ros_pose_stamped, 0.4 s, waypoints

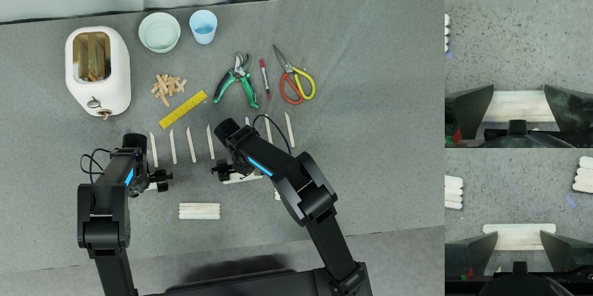R 314 -67 18, -16 0 -99, -1 100 1, 65. L 309 208 16, -16 -1 -99, -1 100 -1, 65. Camera 105 26 1317, 22 -4 -97, -15 -99 0
right_pose: {position: {x: 0.3143, y: -0.0669, z: 0.0181}, orientation: {x: 0.005, y: -0.997, z: -0.003, w: 0.080}}
right_gripper: {position: 0.0649}
left_pose: {position: {x: 0.3091, y: 0.2077, z: 0.0156}, orientation: {x: 0.006, y: -0.997, z: 0.004, w: 0.079}}
left_gripper: {position: 0.0654}

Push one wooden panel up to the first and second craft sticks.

right_pose: {position: {x: 0.2906, y: -0.0890, z: 0.0442}, orientation: {x: 0.008, y: -0.997, z: -0.001, w: 0.080}}
right_gripper: {position: 0.0654}
left_pose: {position: {x: 0.2841, y: 0.1849, z: 0.0438}, orientation: {x: 0.005, y: -0.997, z: 0.004, w: 0.079}}
left_gripper: {position: 0.0658}
